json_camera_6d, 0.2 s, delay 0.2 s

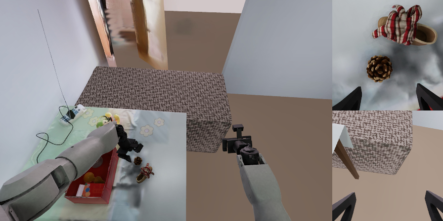R 349 151 858, 8 -18 98, 99 -10 -10, 89. L -192 261 943, 31 77 56, -39 63 -67, 68. Base. Camera 995, 0 -63 -78
{"right": {"position": [0.349, 0.151, 0.858], "rotation": [-0.116, -0.978, -0.173, 0.990, -0.100, -0.097], "gripper": 0.089}, "left": {"position": [-0.192, 0.261, 0.943], "rotation": [0.870, 0.011, -0.493, -0.387, 0.635, -0.669], "gripper": 0.068}, "base": [0.000, 0.000, 0.000]}

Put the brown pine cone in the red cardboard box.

{"right": {"position": [0.349, 0.151, 0.858], "rotation": [-0.116, -0.978, -0.173, 0.990, -0.101, -0.097], "gripper": 0.089}, "left": {"position": [-0.182, 0.264, 0.951], "rotation": [0.863, -0.028, -0.505, -0.369, 0.648, -0.667], "gripper": 0.068}, "base": [0.000, 0.000, 0.000]}
